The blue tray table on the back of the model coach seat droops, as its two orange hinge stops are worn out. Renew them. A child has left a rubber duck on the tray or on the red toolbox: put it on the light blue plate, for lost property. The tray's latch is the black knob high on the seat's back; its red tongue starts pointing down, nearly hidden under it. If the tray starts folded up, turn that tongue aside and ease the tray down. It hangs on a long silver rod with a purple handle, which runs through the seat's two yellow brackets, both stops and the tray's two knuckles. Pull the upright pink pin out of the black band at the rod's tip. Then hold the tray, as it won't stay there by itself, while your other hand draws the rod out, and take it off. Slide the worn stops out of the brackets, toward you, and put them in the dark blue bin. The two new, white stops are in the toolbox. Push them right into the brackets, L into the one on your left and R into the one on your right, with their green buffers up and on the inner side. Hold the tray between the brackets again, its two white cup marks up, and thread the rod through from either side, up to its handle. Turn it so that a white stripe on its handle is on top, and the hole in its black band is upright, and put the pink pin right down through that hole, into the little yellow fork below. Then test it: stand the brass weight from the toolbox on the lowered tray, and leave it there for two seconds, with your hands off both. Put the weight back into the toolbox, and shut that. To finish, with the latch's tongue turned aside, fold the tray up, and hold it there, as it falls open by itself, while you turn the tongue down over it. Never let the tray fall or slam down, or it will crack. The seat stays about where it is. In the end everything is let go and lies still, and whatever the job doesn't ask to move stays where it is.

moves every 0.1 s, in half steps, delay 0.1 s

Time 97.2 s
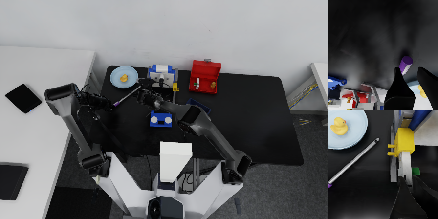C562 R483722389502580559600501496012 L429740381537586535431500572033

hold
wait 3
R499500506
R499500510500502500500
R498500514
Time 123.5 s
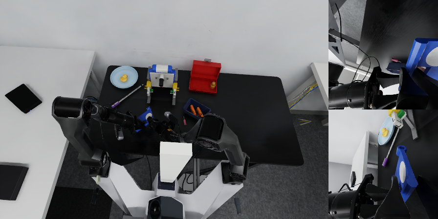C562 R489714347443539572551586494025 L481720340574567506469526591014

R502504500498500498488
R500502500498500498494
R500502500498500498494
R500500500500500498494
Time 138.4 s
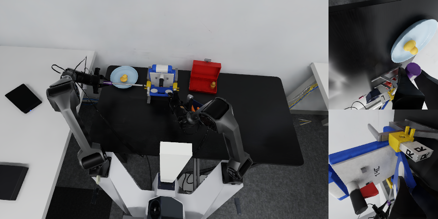C562 R514714386470535589496593463013 L423723409555575536506453588020

L503500494
L502500496
L500502496
hold
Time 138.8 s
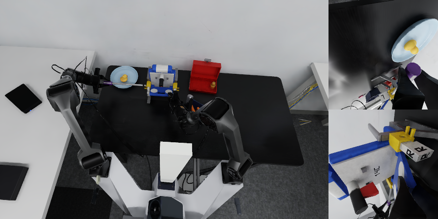C562 R514714386470535589497593463013 L423723409556575536506453588020

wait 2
L502500500500502502490
L506502501
L514500500
L518500500
L526500501
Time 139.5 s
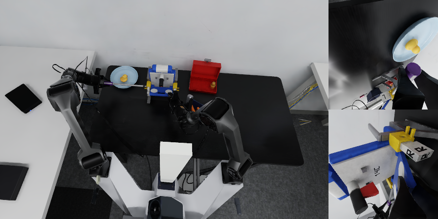C562 R514714386470535589497593463013 L424723408556575535507454588020

L532500500
L536498498
L538496498
L540496498
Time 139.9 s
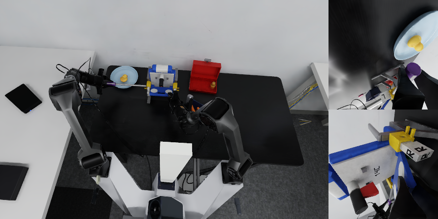C562 R514714386470535589497593463013 L429724408556575534506455589020

L540496498
L555496496
L569496495
L575496496
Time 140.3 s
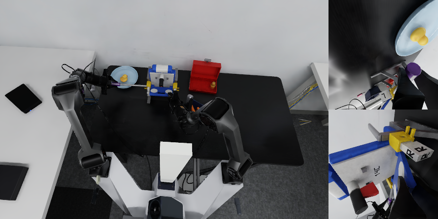C562 R514714386470535589497593463013 L436724407556575534506455589020

L569498497
L557498496
L534498498
L526498497
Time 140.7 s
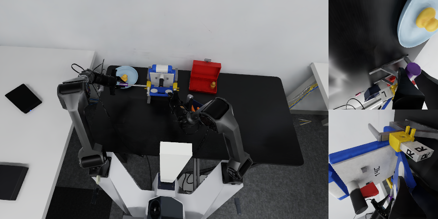C562 R514714386470535589497593463013 L447723407556575534507455589020

L522498498
L523498496
L523498496
L520498498
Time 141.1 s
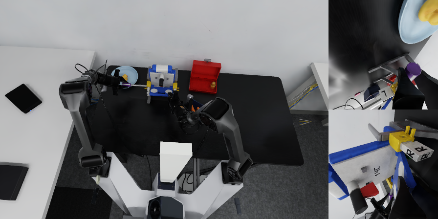C562 R514714386470535589497593463013 L451723407556575534507455589020

L518498498
L518498498
L516498498
L510498497
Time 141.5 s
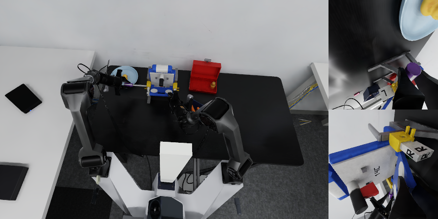C562 R514714386470535589497593463013 L454723407556575534507455589020

L504500498
hold
hold
hold
L512498497502498500490
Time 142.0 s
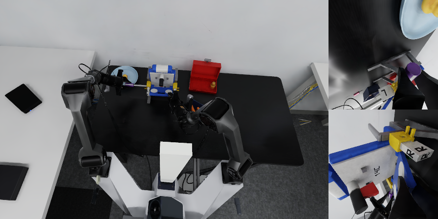C562 R514714386470535589497593463013 L455723406556575534507455589020

L525498497
L534498498
L538498498
L537498496
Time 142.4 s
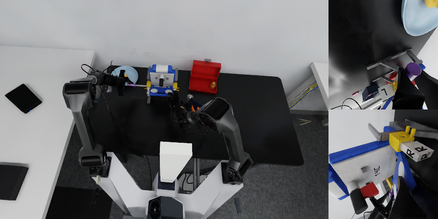C562 R514714386470535589497593463013 L459723406556575535506454589020

L537498496
L545500495
L547500495
L535500496
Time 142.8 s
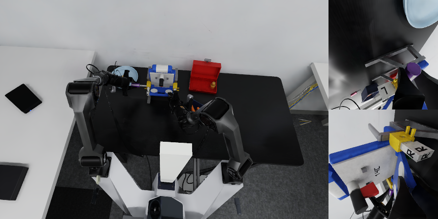C562 R514714386470535589497593463013 L465723406555575535506454589020

L535498496
L533498496
L533500496
L527498495
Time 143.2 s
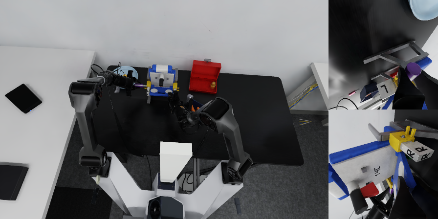C562 R514714386470535589497593463013 L470723405555575535506454589020

L525500495498502500490
L523500494494502499490
L521500494490502499490
L519500496492502501490
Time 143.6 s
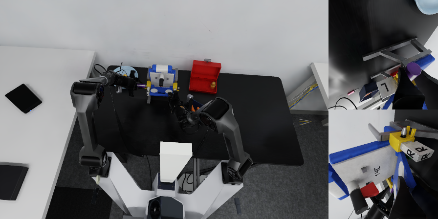C562 R514714386470535589497593463013 L473723405555576535506455589020

L512500497478502502490
L504500498466502500490
L500500496454500501490
L499500494451500503490
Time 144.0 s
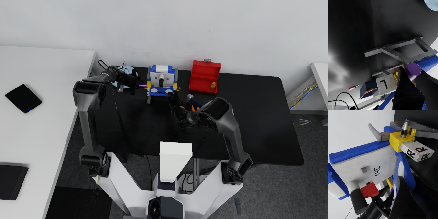C562 R514714386470535589497593463013 L475723405554580525506466594020

L499500494449500503490
L499498492449500503490
L499498494466500502490
L499500494480500500490
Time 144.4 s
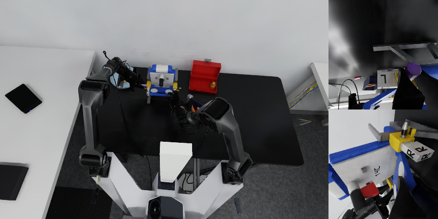C562 R514714386470535589497593463013 L475723405553585504507492599020

L498500496492500499490
hold
hold
hold
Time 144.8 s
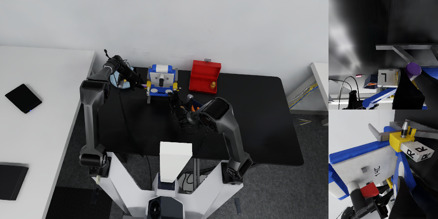C562 R514714386470535589497593463013 L475723404553585500506496600020

R500500500500500500514
R500500500500500500506
hold
hold
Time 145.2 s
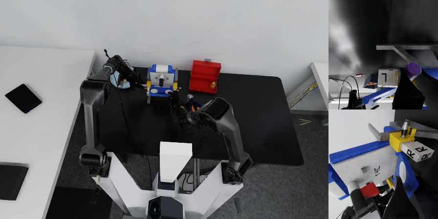C562 R514714386470535589497593463021 L475723404553585499506497600020

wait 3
R496512496
R493524493498500498500
R493534491496500498505
R495542491494498497505
